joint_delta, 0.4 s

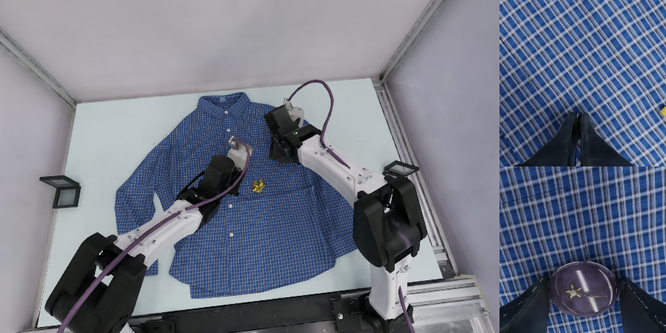R joints 23 129 98 -37 16 34, 465 -142 24, 45 -12 -88, -25 -97 0, 40. L joints -36 117 66 11 -1 0, 410 11 26, 63 -44 -64, -58 -81 0, 0. Camera 149 0 754, 37 -4 -93, -10 -99 0

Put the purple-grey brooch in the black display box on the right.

R478440490443493483487 L500502504488499500500
